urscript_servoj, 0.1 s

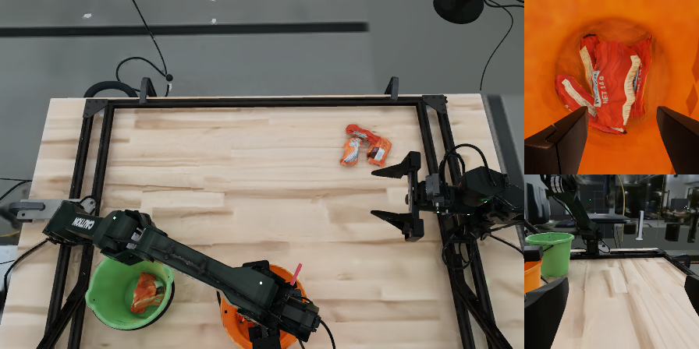R joints -2 0 2 -1 3 -3, 24 -217 205, 10 99 1, 99 -10 3, 80. L joints -23 139 128 -77 -1 -32, -196 18 85, -1 -5 -100, -99 -13 2, 45. Camera -288 21 1040, 39 0 -92, -1 -100 0
servoj([-0.0424, -0.0003, 0.0305, -0.0161, 0.0550, -0.0468]) # right
rq_move(0) # right
servoj([-0.4087, 2.4258, 2.2355, -1.3392, -0.0145, -0.5512]) # left
rq_move(112) # left

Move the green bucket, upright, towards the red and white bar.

servoj([-0.4102, 2.3021, 2.1759, -1.3802, -0.0162, -0.5545]) # left
rq_move(111) # left
